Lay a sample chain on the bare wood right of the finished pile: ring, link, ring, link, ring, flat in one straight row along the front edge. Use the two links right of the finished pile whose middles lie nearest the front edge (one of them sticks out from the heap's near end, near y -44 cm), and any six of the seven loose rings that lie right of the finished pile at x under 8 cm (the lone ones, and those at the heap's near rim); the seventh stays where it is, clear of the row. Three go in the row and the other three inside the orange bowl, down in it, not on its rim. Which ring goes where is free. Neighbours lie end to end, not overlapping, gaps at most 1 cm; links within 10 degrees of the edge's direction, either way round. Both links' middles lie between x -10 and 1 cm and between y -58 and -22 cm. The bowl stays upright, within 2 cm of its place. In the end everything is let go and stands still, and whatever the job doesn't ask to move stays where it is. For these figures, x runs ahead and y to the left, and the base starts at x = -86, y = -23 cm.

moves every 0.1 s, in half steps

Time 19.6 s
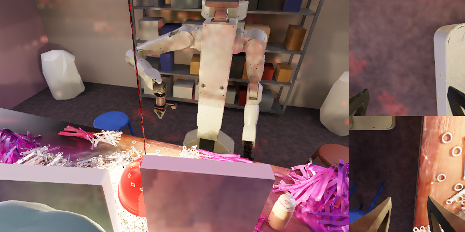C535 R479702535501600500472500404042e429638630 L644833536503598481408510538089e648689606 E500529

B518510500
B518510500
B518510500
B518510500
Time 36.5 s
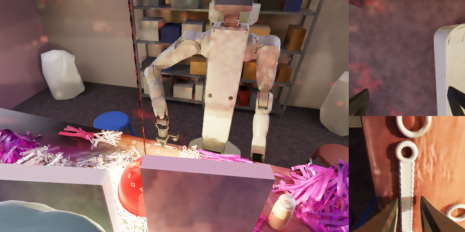C535 R482749515500600500468500405026e465663617 L650833503503598481408510538089e654689573 E500529

hold
hold
R499484498
R499466498
R476450503499500498516
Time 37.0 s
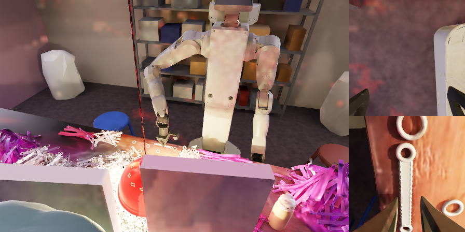C535 R482745515501600499467500405029e464661618 L650833503503598481408510538089e654689573 E500529

R447444505499500498516
R415468510501498498510
R404496513501496496500
R406514514501498496500
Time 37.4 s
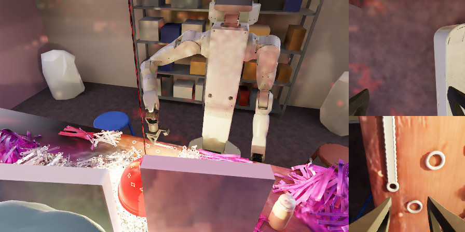C535 R465739514503600497468499405041e458655620 L651833503503598481408510538089e654689573 E500529

R417518515
R451528512
R473536508502500501500
R493538504503500503500e497508488
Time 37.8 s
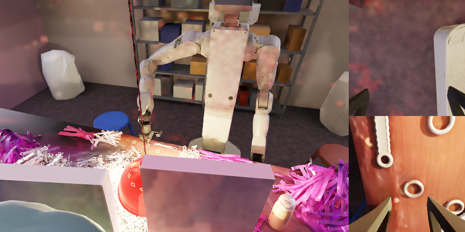C535 R456744517504600499468501405041e457653620 L651833503503598481408510538089e654689573 E500529

R499534496e499512488
R494516493
R493506496
R495500495
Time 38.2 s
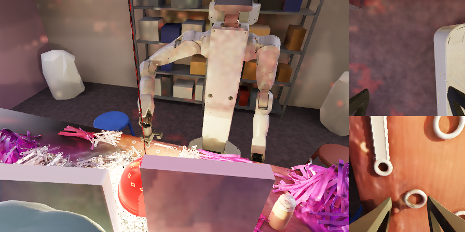C535 R457747517503600500468501405041e457654618 L651833503503598481408510538089e654689573 E500529

hold
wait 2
R497502497501500502500
R496504495
R494510493501500504500
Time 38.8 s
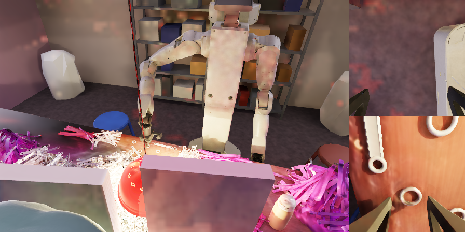C535 R456747516502600499468500405041e457655618 L651833503503598481408510538089e654689573 E500529

R499520496
R500520500
R500516500
R502510499501500502472
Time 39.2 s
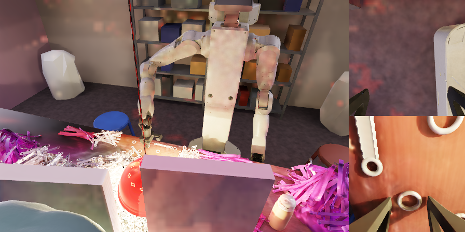C535 R455750516501600501468501405036e457656617 L651833503503598481408510538089e654689573 E500529

R502506499501500502472
R501504496498500501484
R501504496496500501488
R502504501500500500488
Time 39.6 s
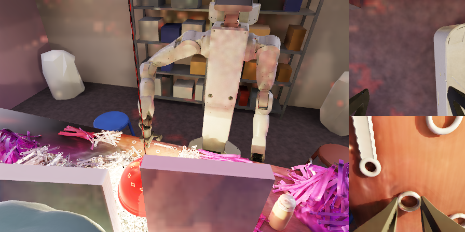C535 R455750515500600500468500405026e457656617 L650833503503598481408510538089e654689573 E500529

R504504501500500500488
R502484499
R502466501
R496454524
R491468527
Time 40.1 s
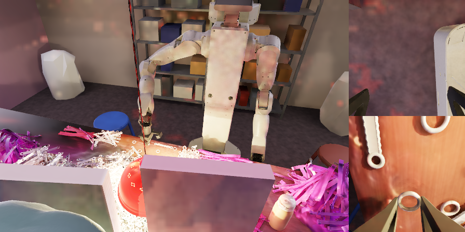C535 R454743516499600498468498405026e456653619 L651833503503598481408510538089e654689573 E500529

R489470549
R498500551
R502524551
R515542531
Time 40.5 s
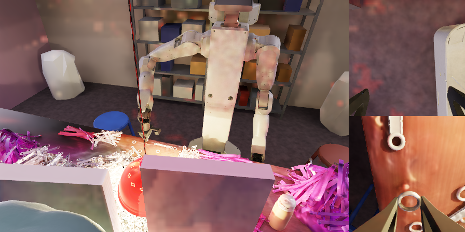C535 R453743523499600499468499405026e456648624 L651833503503598481408510538089e654689574 E500529

R524544510
R525530493
R520512482
R506502486
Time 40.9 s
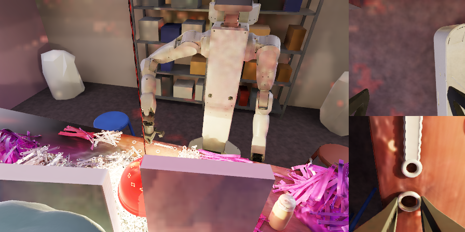C535 R459749524500600501468501405026e458651623 L651833503503598481408510538089e654689574 E500529

R500500492
hold
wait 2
R510504497
R518506497
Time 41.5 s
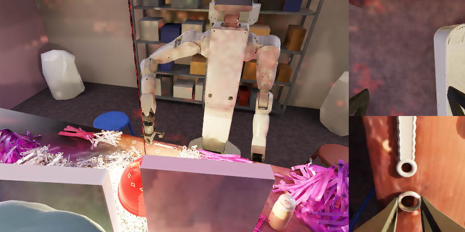C535 R459749523499600500468500405026e458652623 L651833503503598481408510538089e654689574 E500529

R515504496
R512504499
R504502499499500498514
R501502498499500498514
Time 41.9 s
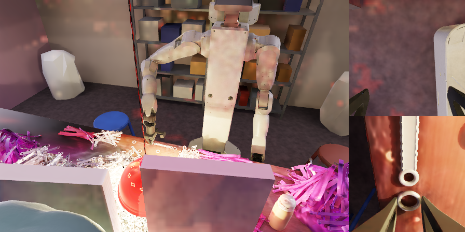C535 R461750523500600500468500405033e459653623 L651833503503598481408510538089e654689574 E500529

R502502499499500498512
hold
hold
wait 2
R501482502
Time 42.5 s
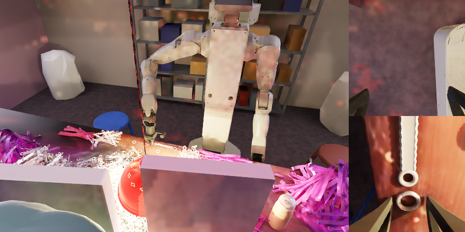C535 R461749523500600500468500405039e458652623 L651833503503598481408510538089e654689574 E500529

R500462500
R471450506
R441450513502498499500
R406474520501498498500
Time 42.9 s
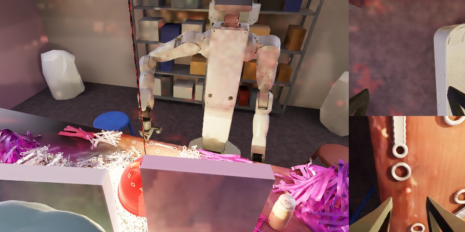C535 R453739522502600498468499405039e455647625 L651833503503598481408510538089e654689574 E500529

R396498523
R395514526501500498500
R407516524501500496500
R438526516
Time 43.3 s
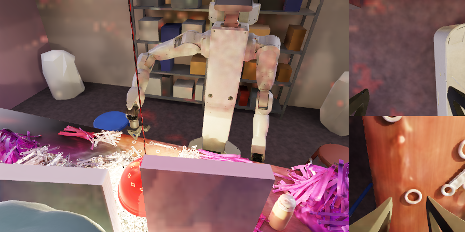C535 R434740526505600498468500405039e453644625 L651833503503598481408510538089e654689574 E500529

R461534509503500503500e507524490
R488538501504500505500e514532490
R496536495
R497522497
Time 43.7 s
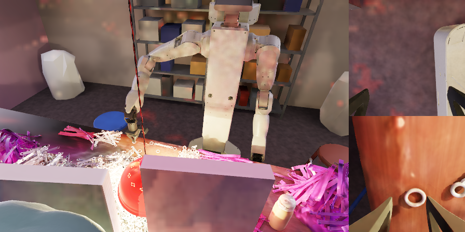C535 R432747527504600500468501405039e454647623 L651833503503598481408510538089e654689574 E500529

R493506496
R493498496
R495500495
R495502497
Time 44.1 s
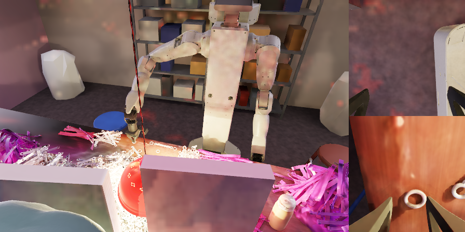C535 R432747527504600500468501405039e454647623 L651833503503598481408510538089e654689574 E500529

R495500497
hold
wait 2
R498504499499500502500
R497506497
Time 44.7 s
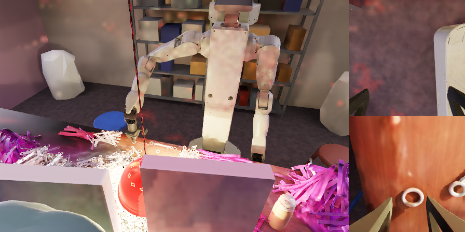C535 R431747527502600499468500405039e454648623 L651833503503598481408510538089e654689574 E500529

R498512499501500504500
R497518497
R499520496
R497516497
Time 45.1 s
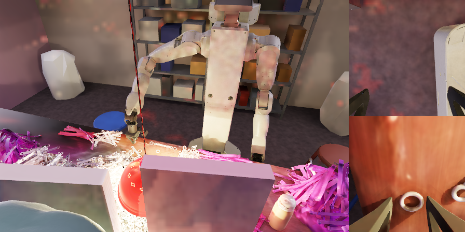C535 R430750526501600500468500405039e454649621 L651833503503598481408510538089e654689574 E500529

R499510498500500500474
R501504498500500500474
R501504496498500501485
R500504494496500501488
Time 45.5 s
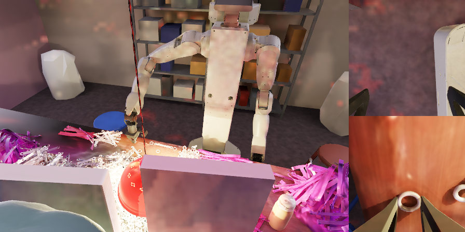C535 R430750527501600501468501405026e454649621 L651833503503598481408510538089e654689574 E500529

R501504496496500501488
R501504496498500501488
R501488496
R501470496
R502458499
R504458507
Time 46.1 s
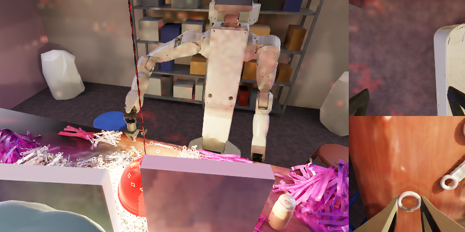C535 R430744525500600499468499405026e454647622 L651833503503598481408510538089e654689573 E500529

R507478509
R507496509e507504509
R506504507e508508506
R505504505
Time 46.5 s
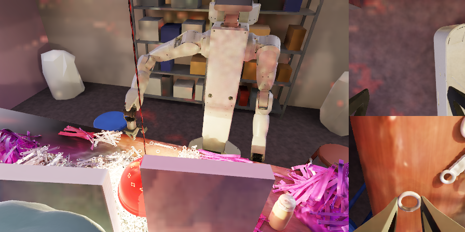C535 R430742526500600499467499405026e454646624 L651833503503598481408510538089e654689573 E500529

R503502503
R503502503
R503502503
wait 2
R517486487494500500490
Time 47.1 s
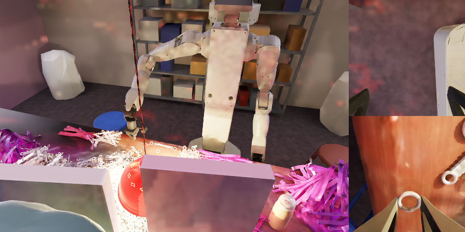C535 R431741526500600499468500405026e454646624 L651833503503598481408510538089e654689573 E500529

R532470472489500499490
R561450451485502498490
R579440436481504499490
R598442420480504497490e527540494
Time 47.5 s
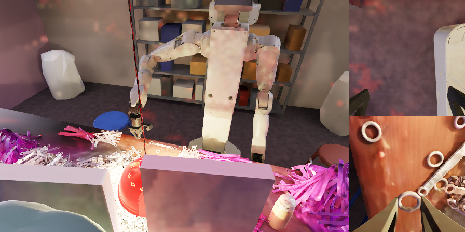C535 R442731516501599489467490406026e456648624 L651833503503598481408510538089e654689573 E500529

R603452415482504497490e523550477
R602462404485504498490
R560474435492502500490
R552476435492500500490
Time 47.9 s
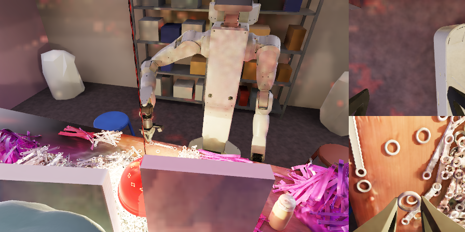C535 R460725502502598482465484408026e459656619 L651833503503598481408510538089e654689573 E500529

R534484451492502502490
R558484442492500500490
R547486453494502500490
R555480439494502500490
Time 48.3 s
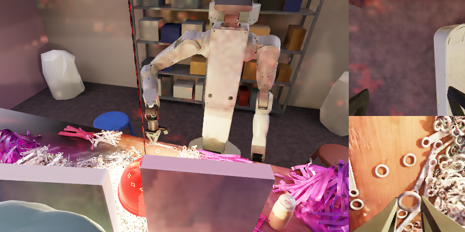C535 R470724493502598480465482408026e460661612 L651833503503598481408510538089e654689573 E500529

R543482448494504500490
R558478434492502500490
R547482447494502500490
R571478430491502498490
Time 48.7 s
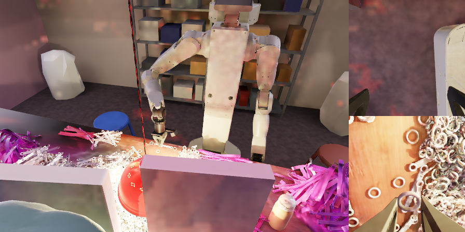C535 R481721484502597477464479409026e462668603 L650833503503598481408510538089e654689573 E500529

R587472411487502499490
R610466391487502498490
R618462383485502498490e554572383
R621460376485504498490e568572374
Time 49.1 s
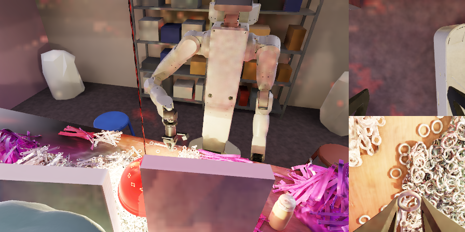C535 R498717469502596472464474410026e468677588 L650833503503598481408510538089e654689573 E500529

R627460370485504498490e580572365
R633460368486504496490e591566361
R629460361487504498490e598556355
R619460356487504498490e604546354
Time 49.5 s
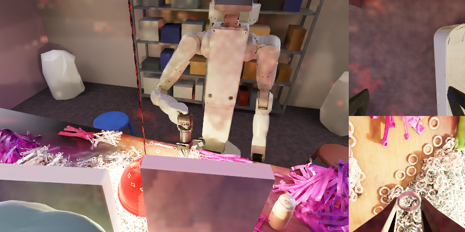C535 R518712450502594466462469413026e482687567 L650833503503598481408510538089e654689573 E500529

R608464348489502497490e607534351
R600468342491502496490e611520350
R589470333493502498490e612506345
R583472324493500498490e611492341
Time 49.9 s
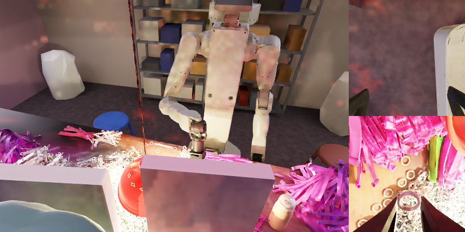C535 R532709426502593462461466414026e498690545 L650833503503598481408510538089e654689573 E500529

R571472319e608478340
R561474314e604462339
R555476320e595450346
R549476328e585438353
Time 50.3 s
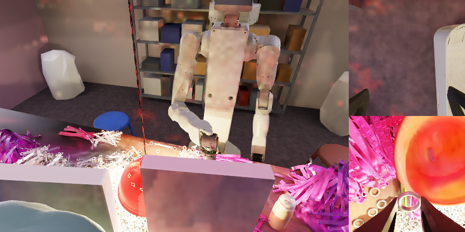C535 R541707398503592462461466414026e513685521 L650833503503598481408510538089e654689573 E500529

R537476367e563444386
R527480405e543454419
R518488453
R505502488
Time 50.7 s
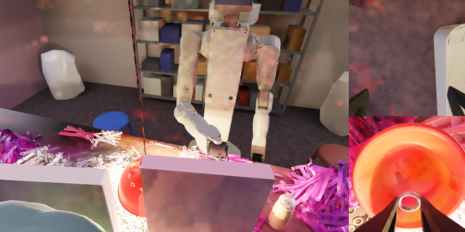C535 R546703382503592460462464415026e521677507 L650833503503598481408510538089e654689573 E500529

R498508501
R497508503
R496504501
hold
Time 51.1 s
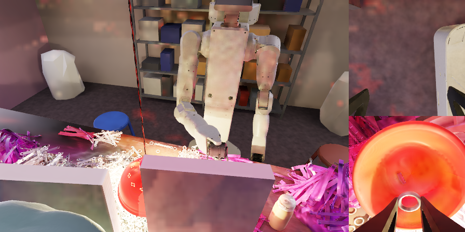C535 R546704382503592460461464415026e521677507 L650833503503598481408510538089e654689573 E500529

hold
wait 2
R500518494
R498536486
R499552482
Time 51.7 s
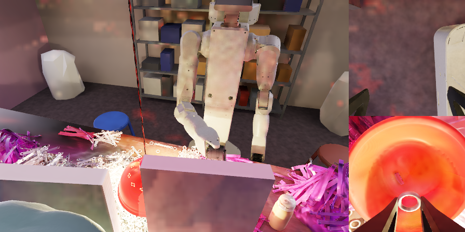C535 R544708380502592460461464415026e522677507 L650833503503598481408510538089e654689573 E500529

R505556482
R509556481
R507556479
R503546482e499490484
